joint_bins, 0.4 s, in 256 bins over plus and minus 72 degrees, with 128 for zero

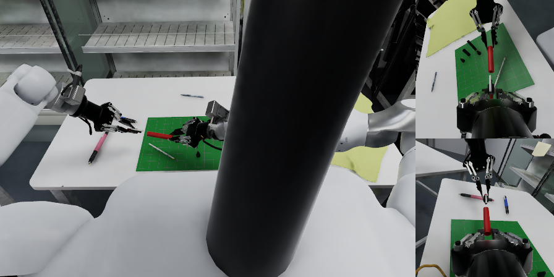R joints 9 54 -63 100 50 -16 -7, 501 153 83, 33 81 -49, 94 -21 28, 15. L joints 16 -26 11 -85 -13 -13 73, 527 274 97, 23 -60 -76, -87 21 -44, 15. Camera -102 29 688, 70 1 -71, -2 -100 -3

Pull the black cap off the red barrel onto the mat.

119 145 141 113 160 109 155 0 133 128 132 120 117 170 129 0
